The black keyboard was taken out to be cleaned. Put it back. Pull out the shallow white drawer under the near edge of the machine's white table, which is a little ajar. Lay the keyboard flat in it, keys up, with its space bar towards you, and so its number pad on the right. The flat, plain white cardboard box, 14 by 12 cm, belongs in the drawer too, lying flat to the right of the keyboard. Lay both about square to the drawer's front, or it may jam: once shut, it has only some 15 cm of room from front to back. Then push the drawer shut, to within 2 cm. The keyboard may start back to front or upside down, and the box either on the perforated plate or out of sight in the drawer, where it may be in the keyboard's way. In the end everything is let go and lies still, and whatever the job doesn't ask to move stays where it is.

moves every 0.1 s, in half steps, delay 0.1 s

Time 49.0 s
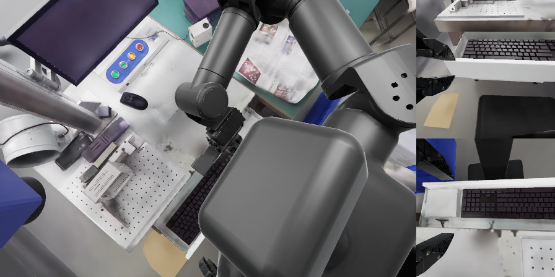C581 R517687270515598489423518561105e532594339 L494714167450577540561564453033e460621131

L497544503
L493558505
L486552509
L484542512
L477524517
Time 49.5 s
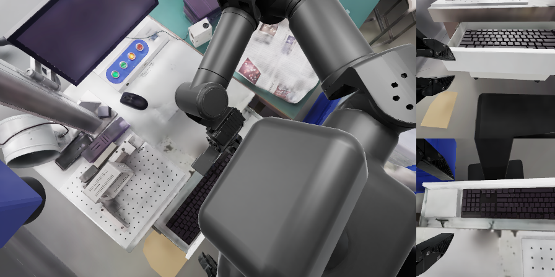C581 R517687270515598489423518561105e532594339 L493725168451577540561564452033e461626134

L472510523
L464502529
L457500534
L446498543
L442496548
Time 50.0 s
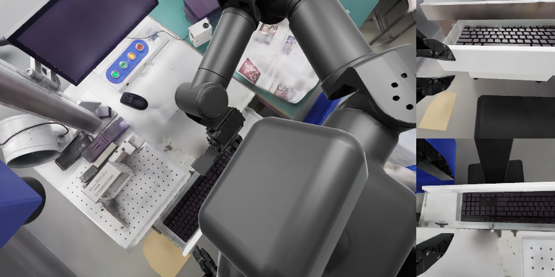C581 R517687270515598489423518561105e532594339 L486728174452578539562562452032e457625136

L439496548
L438496549
L438494549
L438494549
L438494549
